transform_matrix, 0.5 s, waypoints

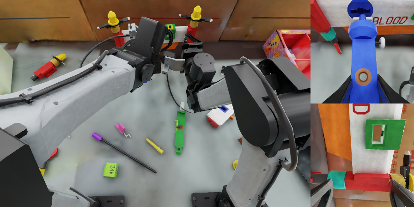R 524 -122 124, 100 7 -5, 5 1 100, 76. L 440 37 142, 72 4 -69, 6 -100 1, 30. Camera 80 6 553, 43 -1 -90, -3 -100 0
right matrix: -0.071 0.048 0.996 0.524 0.997 0.006 0.071 -0.122 -0.003 0.999 -0.048 0.124; gripper: 0.076
left matrix: 0.692 0.062 0.719 0.440 0.049 -0.998 0.038 0.037 0.720 0.009 -0.694 0.142; gripper: 0.030

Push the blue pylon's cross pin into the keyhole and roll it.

right matrix: -0.069 0.003 0.998 0.528 0.998 0.005 0.069 -0.121 -0.005 1.000 -0.003 0.134
left gripper: 0.000
